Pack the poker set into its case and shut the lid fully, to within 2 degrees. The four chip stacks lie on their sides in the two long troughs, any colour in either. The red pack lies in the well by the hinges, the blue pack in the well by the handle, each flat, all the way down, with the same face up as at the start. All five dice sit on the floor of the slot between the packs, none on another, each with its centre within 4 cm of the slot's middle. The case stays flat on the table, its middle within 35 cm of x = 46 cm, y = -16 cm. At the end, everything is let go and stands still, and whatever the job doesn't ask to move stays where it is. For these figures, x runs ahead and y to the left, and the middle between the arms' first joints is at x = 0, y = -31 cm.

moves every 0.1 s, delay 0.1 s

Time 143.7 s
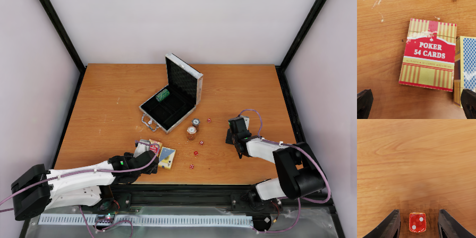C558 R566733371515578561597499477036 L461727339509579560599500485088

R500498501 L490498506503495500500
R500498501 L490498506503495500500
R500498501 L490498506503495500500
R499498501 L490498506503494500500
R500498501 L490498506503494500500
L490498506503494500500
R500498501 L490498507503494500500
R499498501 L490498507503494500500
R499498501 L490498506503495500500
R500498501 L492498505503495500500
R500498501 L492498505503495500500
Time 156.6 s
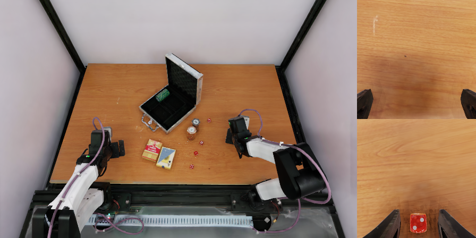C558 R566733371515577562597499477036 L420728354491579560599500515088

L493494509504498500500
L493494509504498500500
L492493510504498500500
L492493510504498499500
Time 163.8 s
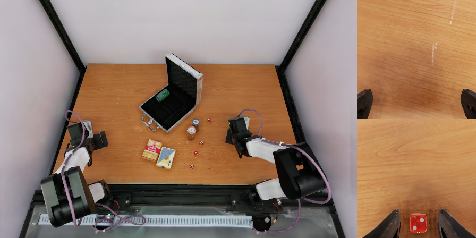C558 R566733371515577562597499477036 L399729362482580558595499530088

L493494508
L492495507502499501500
L492496507
L492496507503499501500
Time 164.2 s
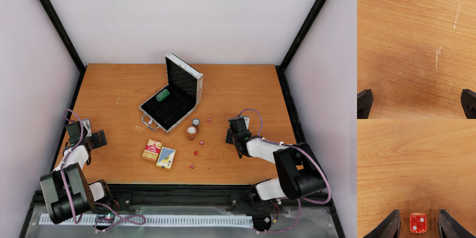C558 R566733371515577562597499477036 L397729363482580558595499531088

L491495507503499501500
L491494507503498501500
L491494508
L492495508
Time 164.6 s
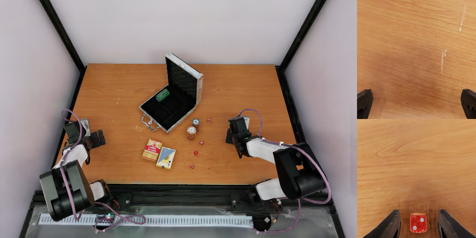C558 R566733371515577562597499477036 L395729364481579558595500532088

L491495508
L491495507502499500500
L491495508
L491495508
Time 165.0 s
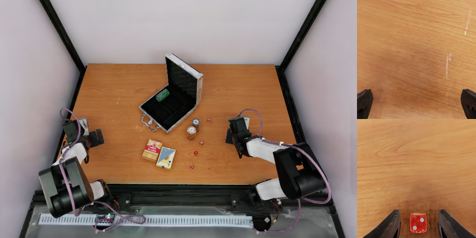C558 R566733371515577562597499477036 L393729365480580557594500533088

L492496507502499501500
L494495506
L496495505
L496495505
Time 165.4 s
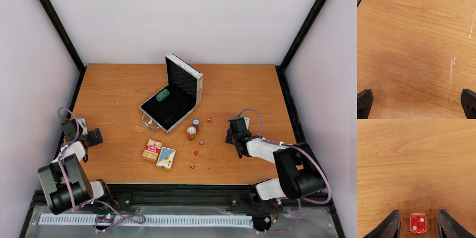C558 R566733371515577562597499477036 L392729366480580557594499534088

L496495505
L496495505
L496495504
L496495504
L497496504
L497496504
L497496504
L497496504
L497496504
L497496504
L497497503
L498498501
hold
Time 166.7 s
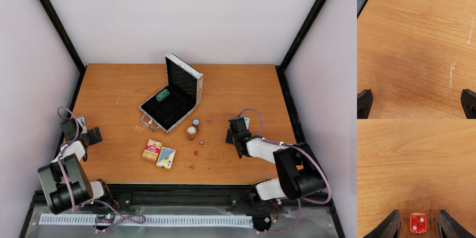C558 R566733371515577562597499477036 L391728367479578558594500534088

hold
L497500500
L495500501
L494500502500499500500
L493500503
L494499503501499500500
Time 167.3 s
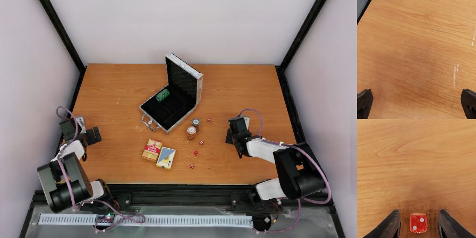C558 R566733371515577562597499477036 L390728367478579558594500535088

L494499503
L495499503
L495499504501499499500
L494500504
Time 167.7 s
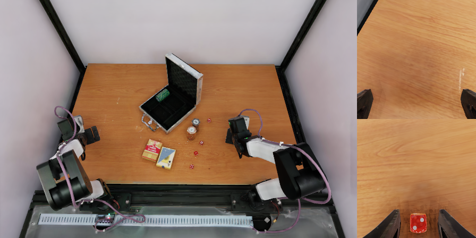C558 R566733371515577562597499477036 L388728367477578558593500537088

L495500504
L495500503
L495499503500500500500
L495499504
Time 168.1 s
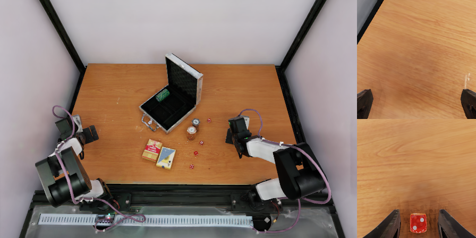C558 R566733371515577562597499477036 L386729368477578558592499538088

L495499504500500500500
L495501502
L495501502500499499500
L495500502
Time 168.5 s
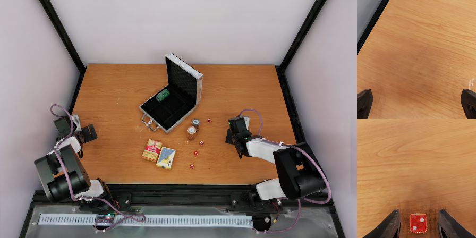C558 R566733371515577562597499477036 L384728369476579557592500539088

L495500503
L495499503501499500500
L495500503
L495500503
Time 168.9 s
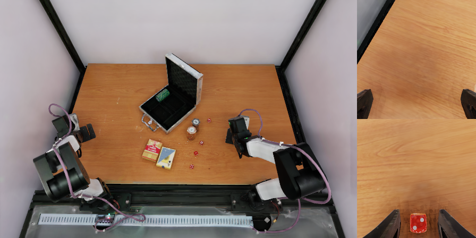C558 R566733371515577562597499477036 L383728370475579557592500540088

L494500503501499500500
L494500503
L494500504
L494500504500499499500
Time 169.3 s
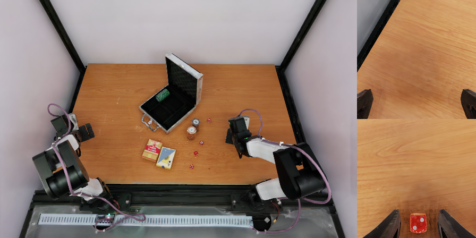C558 R566733371515577562597499477036 L381729370475578557591500541088

L494499504
L495499503
L495500502
L496502501500499499500
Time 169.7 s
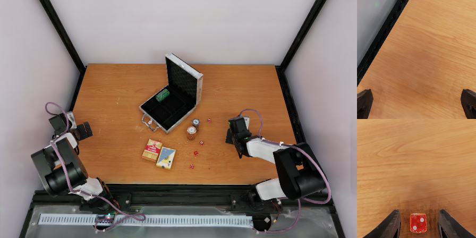C558 R566733371515577562597499477036 L378728372474578557591500542088

L496503501
L496502501
L495501502
L494499503500499499500
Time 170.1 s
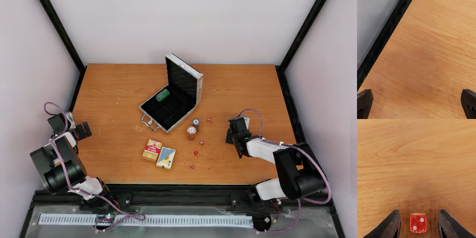C558 R566733371515577562597499477036 L377729372473578556590500544088

L495499504
L495500503
L496502501500499499500
L496503500
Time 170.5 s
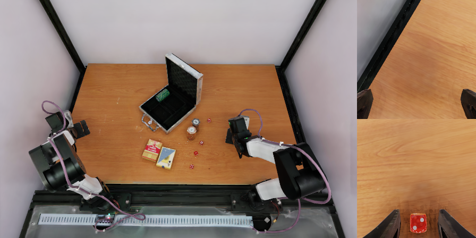C558 R566733371515577562597499477036 L375728373472578556589500545088

L496502501
L495501503500499499500
L495500503
L495500503
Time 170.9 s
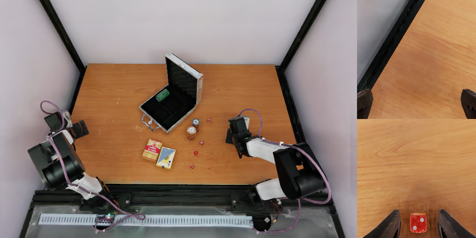C558 R566733371515577562597499477036 L373729373472578555589500546088

L495501502500499499500
L494501502
L495501502500499499500
L495501502
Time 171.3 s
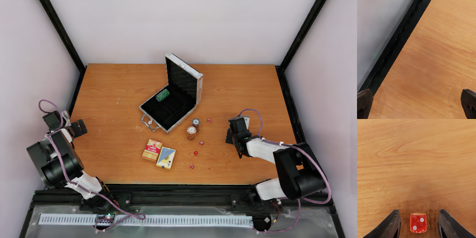C558 R566733371515577562597499477036 L371729374471578555588500547088

L495501502
L495501502500499499500
L495501502
L497501501
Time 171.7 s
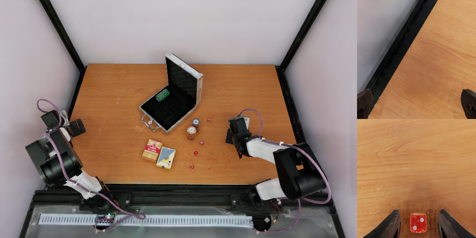C558 R566733371515577562597499477036 L369729375471578555588500548088

hold
hold
L501502500
hold
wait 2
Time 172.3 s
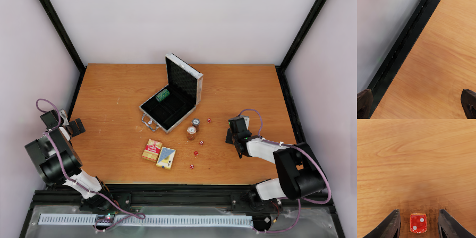C558 R566733371515577562597499477036 L369729375471578555588499548088

hold
L499500501500499500500
L497500501
L495500502
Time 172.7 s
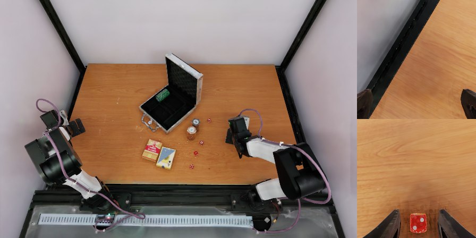C558 R566733371515577562597499477036 L369729375471579555588499548088

L494500502
L493500502500498500500
L493500502
L493500502
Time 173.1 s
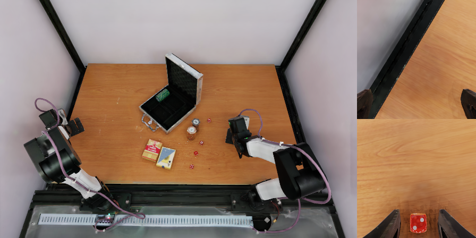C558 R566733371515577562597499477036 L367729376470579554587499549088

L494500502500498500500
L494500501
L495500501
L494500501500498500500
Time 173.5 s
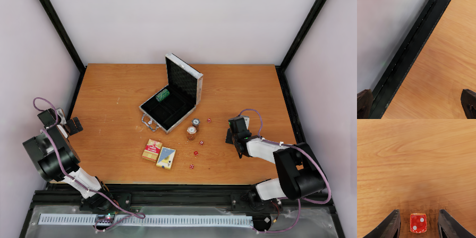C558 R566733371515577562597499477036 L365729377470578554587499550088

L494501502
L494501502500498500500
L493501502
L493500502500497500500
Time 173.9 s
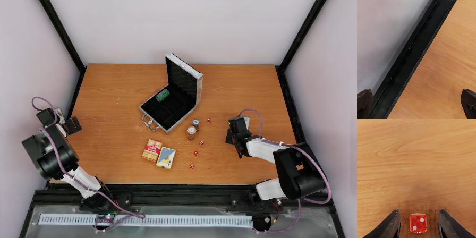C558 R566733371515577562597499477036 L363729378469579554586499550088

L493499502
L493499502
L493500501
L493501500500497500500
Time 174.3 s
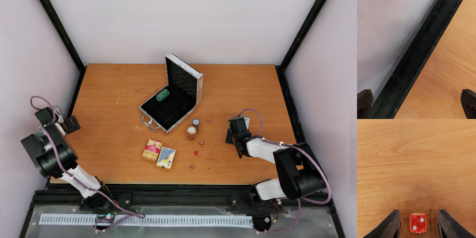C558 R566733371515577562597499477036 L361729379469578554586499551088

L493502500500497499500
L494502500500497499500
L493500502500497500500
L493500502500497500500
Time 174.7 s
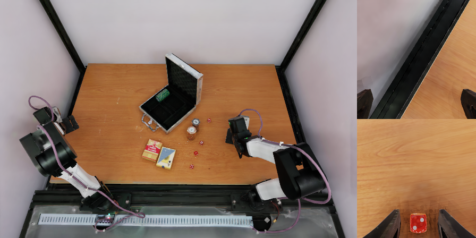C558 R566733371515577562597499477036 L359729379468578553585499552088

L494500502500497500500
L493500501500496500500
L493501500499496499500
L492501500499496499500
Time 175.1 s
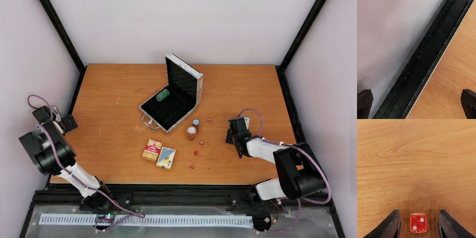C558 R566733371515577562597499477036 L358729380468578554585499552088

L491500500499496500500
L489500500500495500500
L486498500500494501500
L484498500500494502500
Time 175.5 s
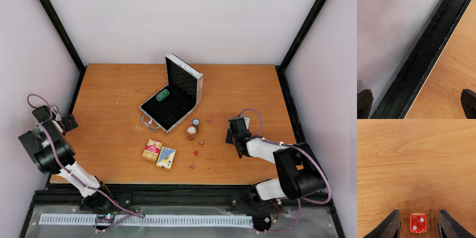C558 R566733371515577562597499477036 L359730381471579554586497551088

L482497500500493502500
L480496500500493503500
L477495500501492504500
L475494500501492505500
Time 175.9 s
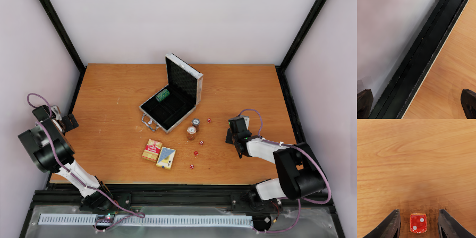C558 R566733371515577562597499477036 L359731382473580553586495551088

L473493500501491505500
L471492500501490506500
L468491500501490507500
L466490500502489508500
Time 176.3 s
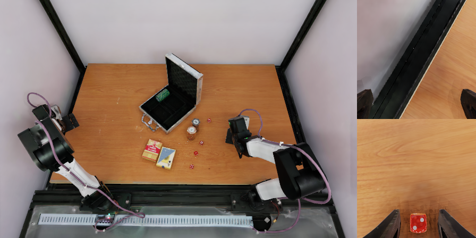C558 R566733371515577562597499477036 L360732383475581553586494550088

L464489501502489508500
L462488501502489509500
L460487501503488509500
L457486501503488510500
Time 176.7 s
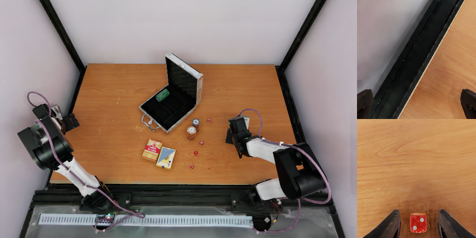C558 R566733371515577562597499477036 L360733383478583552586492550087

L455485501503487511500
L453485501503487512500
L451484501504486513500
L448483502504486513500
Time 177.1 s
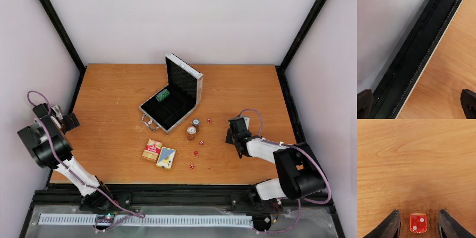C558 R566733371515577562597499477036 L361734384480584551586490550087

L446482502504486514500
L446481501505486514500
L446480500505486515500
L500500500500500500500
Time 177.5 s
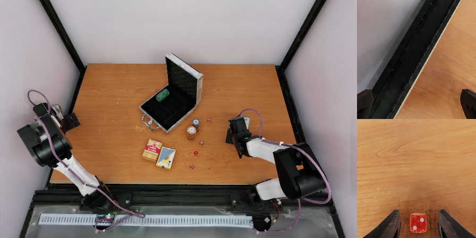C558 R566733371515577562597499477036 L361735384482585550586489550087

L500500500
L500500499
L498500499
R500500500500500500471 L498500499
R500500500500500500471 L498500499
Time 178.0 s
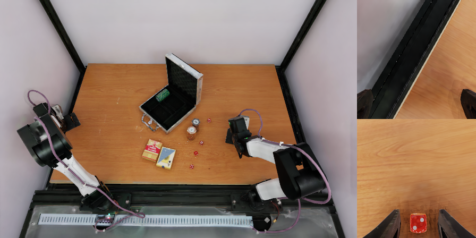C558 R566733371515577562597499477030 L361735384483585550586488549088

R500500500500500500483 L498500499
R500500500500500500493 L498500499
R500500500500500500493 L498500499
R500500500500500500493 L498500499
R498483501500498499490 L508486495
R496465502500496499490 L518473491500501501500
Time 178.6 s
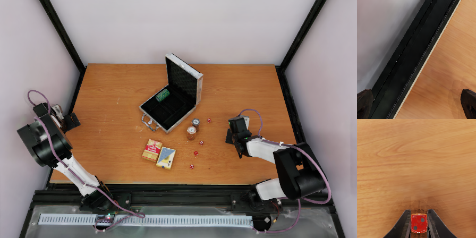C558 R566733371515577562597499477014 L361735384483585550586488549088

R486456508501492498490 L531470486500503502500
R476456513502489497490 L543470481500506502500
R468469512498486495490 L553482476499508500500
R475487504495488495490 L545497478496506498500
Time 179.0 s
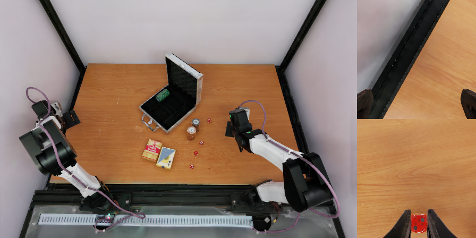C558 R561719375511574567599500483014 L366725383480582554588490547088

R475493507495489494490 L544503476495506498500
R471496510496489494490 L545504476496507499500
R461494515497486494490 L552502473497509499500
R468493514499489495490 L543501478497507499500
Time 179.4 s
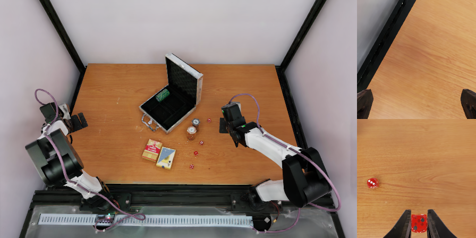C558 R553715378506575566600496495014 L377723378484582555591490541088

R469493515500490495490 L541500479498507500500
R468496516500489495490 L543504477497507500500
R461495520500487494490 L551508471496508499500
R469497516501490495490 L541506476496506499500
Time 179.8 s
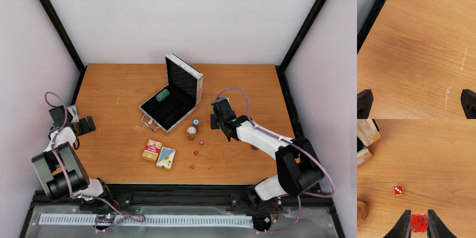C558 R542713383501575566600493506014 L389721374487581558594492533088

R468496517501490495490 L539506476496505499500
R466497517501489495490 L540509474496504499500
R458496522502487494490 L548512469495506499500
R466498517501489495490 L538510473495504499500
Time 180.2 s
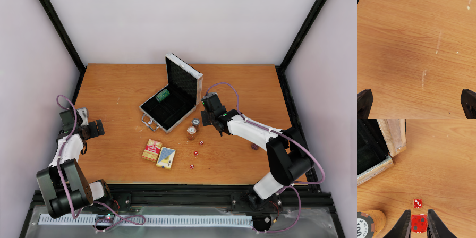C558 R532712388497575567598489517014 L400719370490579560597493525088

R466499516501489495490 L535510473496503499500
R465499518501489496490 L536513472495503499500
R457498521501487495490 L543515467494504499500
R464500516501488496490 L535513472494503499500
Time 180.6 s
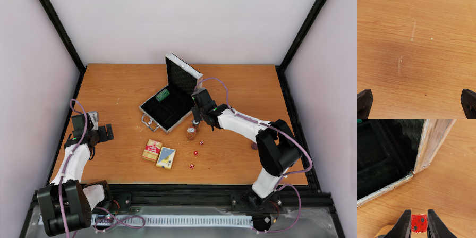C558 R522711394493574567595485526014 L412718366495578562598493517088

R463502514500488496490 L531513472495502500500
R462504514500487496490 L531516470494501501500
R454503519500485496490 L537518467494503501500
R462504513499487496490 L528515472494501501500
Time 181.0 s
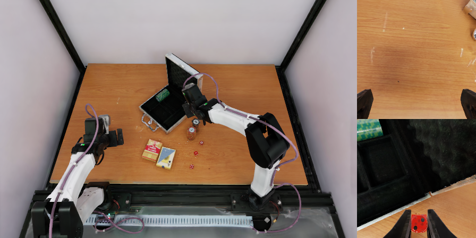C558 R512710399489573568592481535014 L425717361500578563599493508088

R462506511499487496490 L523515473494499502500
R462507512499486496490 L524517472494499503500
R454507516499485496490 L532516469495501503500
R462509511499487496490 L522515473496500503500
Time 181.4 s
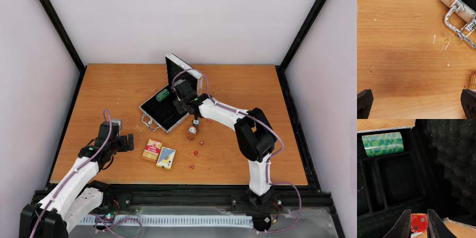C558 R501711405484572567587478545014 L437717356505578562600494500088

R464512509499487496490 L517514475496498503500
R465514508499487495490 L517514476497497504500
R460514513499486496490 L526514473498500505500
R466512509499488497490 L518512478498499505500
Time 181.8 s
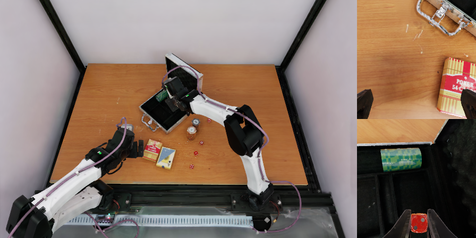C558 R491712410479573566581475554014 L449717350510578562599493492088

R473516504498489497490 L515510481499497505500
R480519500498490497490 L517505484501497504500
R479519503499490497490 L528501482502500503500
R481517501499491498490 L521499486503499502500
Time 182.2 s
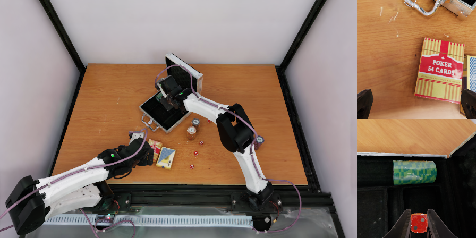C558 R485716413476573563575473560014 L458721344511580558599497486088

R482516501500492499490 L519501488503498503500
R483513500500492500490 L520502487504499503500
R482510501501493500490 L524502486504501503500
R482508503501493501490 L522501487504501502500
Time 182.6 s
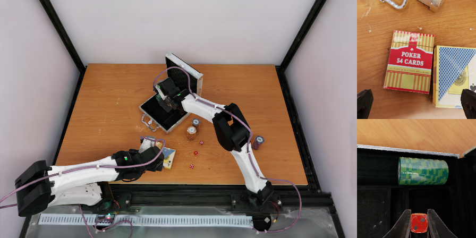C558 R483721413475575561571471564014 L468722339513581558598499481088

R483506503501495502490 L516500492505499501500
R485503502501495502490 L513501495505499501500
R486502502502496502490 L511502496505499501500
R486501501502496502490 L508502497504499501500
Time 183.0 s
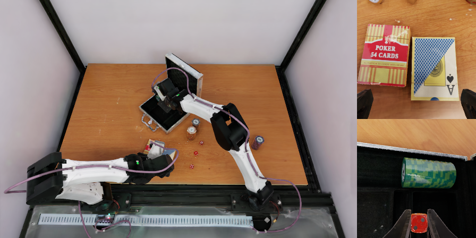C558 R482723413474576560569471566014 L475723335513581557597500477088

R487502501502497502490 L507501497504499500500
R487502501501497503490 L506500498504499500500
R486502502501497503490 L505500498505499500500
R486503502501497503490 L505500498505500501500
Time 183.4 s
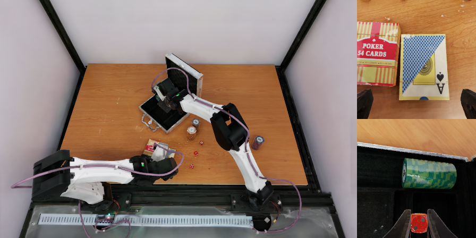C558 R482723413474576560568470567014 L479725334514581557597500476088

R487503502502497502490 L504500498505500501500
R488502501501497502490 L502499499504499501500
R488501501502497502490 L499498500504499501500
R488501501502497502490 L497498500504498501500
